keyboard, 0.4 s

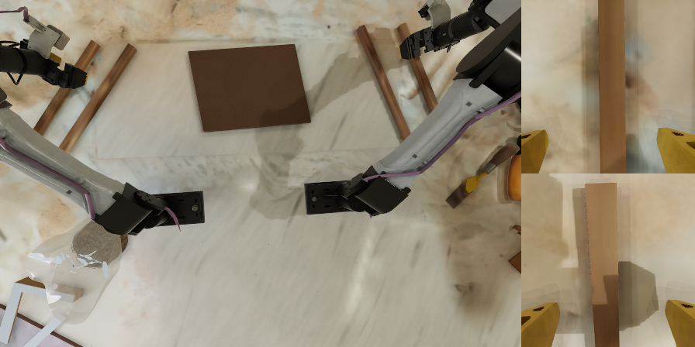R 509 645 416, -7 97 25, 94 -2 35, 81. L -530 643 329, 17 91 37, 87 4 -50, 81. Camera 673, 4 100 3, 100 -4 0

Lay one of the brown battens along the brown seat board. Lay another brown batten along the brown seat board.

L> x1
